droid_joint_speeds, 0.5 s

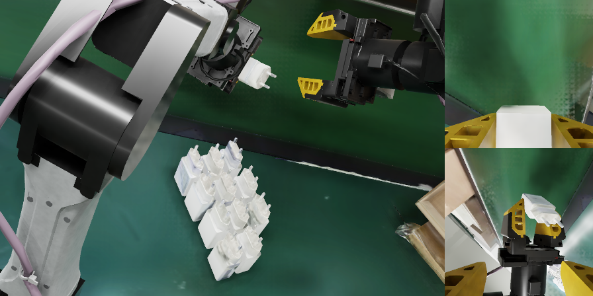R joints 10 82 65 -31 -28 97, 368 -68 208, 51 57 -64, -78 -1 -63, 55. L joints -20 103 69 -16 14 -87, 424 9 106, 50 -44 -75, 70 -31 65, 34. Camera -173 159 704, 58 -18 -79, 6 -96 27

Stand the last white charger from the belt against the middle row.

[0.00, 0.00, 0.00, 0.00, 0.00, 0.00, 0.41, -0.04, -0.07, -0.07, 0.07, -0.08, -0.48, 1.00]
